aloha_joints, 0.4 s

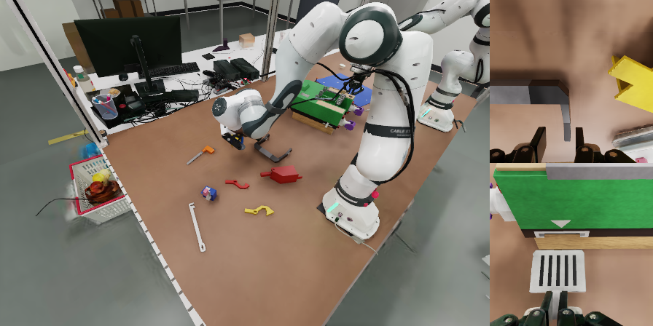R joints 79 23 -48 -133 79 130 -132, 402 -161 78, -13 57 -81, 97 24 1, 10. L joints 9 20 12 -129 -51 120 -35, 482 568 74, 5 -65 -76, 100 8 0, 32. Camera -50 1170 752, 47 -48 -74, -66 -75 7
[0.152, 0.346, 0.209, -2.246, -0.897, 2.090, -0.604, 0.36, 1.385, 0.404, -0.835, -2.321, 1.377, 2.273, -2.309, 0.11]

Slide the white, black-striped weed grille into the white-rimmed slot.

[0.152, 0.346, 0.209, -2.246, -0.897, 2.090, -0.604, 0.36, 1.382, 0.446, -0.805, -2.282, 1.391, 2.268, -2.282, 0.00]
